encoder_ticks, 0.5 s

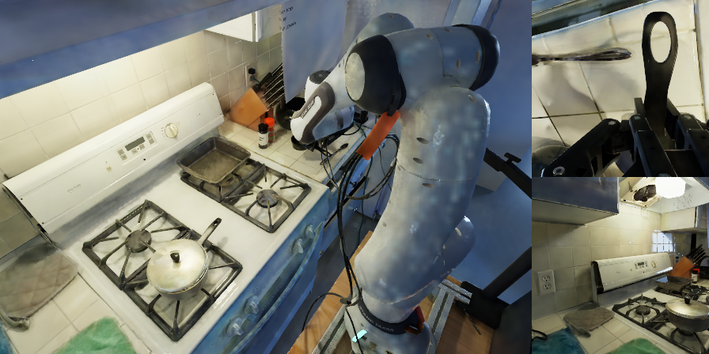R joints -21 12 -20 -131 -12 160 -16, 446 -402 110, 12 -29 -95, 23 94 -26, 23. Camera 31 409 780, 46 -57 -68, -78 -63 0
1808,2190,1823,554,1908,3866,1867,23

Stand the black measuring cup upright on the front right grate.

1883,2069,1804,407,1725,3906,2025,0
